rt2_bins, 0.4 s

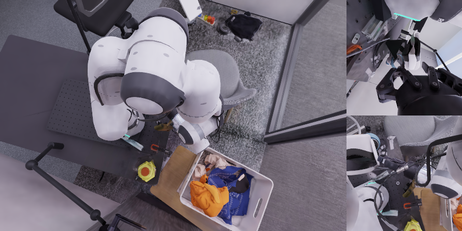R 100 166 279, -79 61 -9, -28 -22 93, 62. Camera 266 -134 1094, -7 24 -97, 96 26 0

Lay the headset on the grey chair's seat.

0 125 131 128 128 128 128 75
